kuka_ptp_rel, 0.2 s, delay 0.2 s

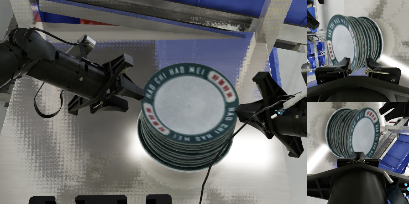R joints -12 57 -41 52 56 6, 259 -201 184, 50 56 -66, 42 51 75, 0. L joints -24 96 -70 -55 52 -4, 307 4 156, 9 -75 -66, -12 65 -75, 30. Camera -126 -13 762, 57 -4 -82, -1 -100 4

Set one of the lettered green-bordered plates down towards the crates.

R: PTP_REL {A1 -0.24, A2 0.28, A3 1.19, A4 0.66, A5 -1.02, A6 -1.62}
L: PTP_REL {A1 -0.06, A2 0.07, A3 -0.10, A4 0.03, A5 -0.03, A6 -0.08}
L: GRIP(30.0)
